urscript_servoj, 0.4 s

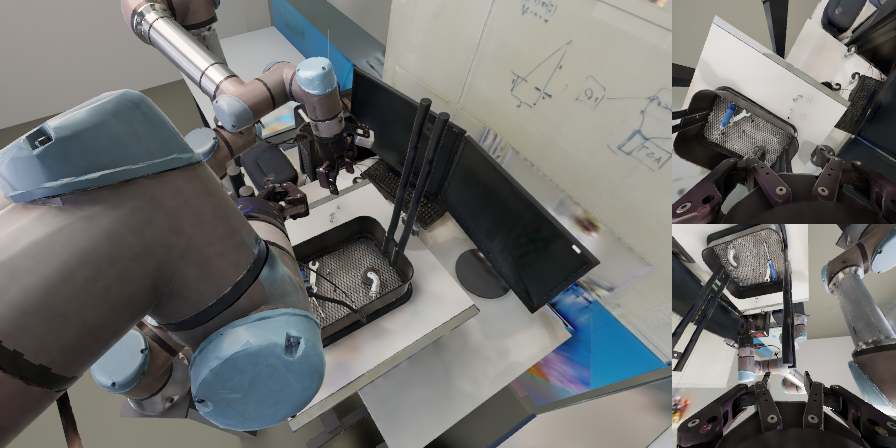R joints 56 -92 60 -2 -57 -159, 313 -197 590, -27 85 -46, -95 -30 0, 55. L joints 48 -99 111 -114 -85 -11, 451 124 262, 21 -8 -97, 50 87 3, 80. Camera 438 -502 941, -1 58 -81, 100 2 0
servoj([0.9810, -1.6074, 1.0526, -0.0303, -0.9928, -2.7837]) # right
rq_move(94) # right
servoj([0.8401, -1.7245, 1.9431, -1.9899, -1.4901, -0.1917]) # left
rq_move(21) # left

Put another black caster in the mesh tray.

rq_move(96) # right
servoj([0.8808, -1.6733, 1.9387, -2.0490, -1.4979, -0.1688]) # left
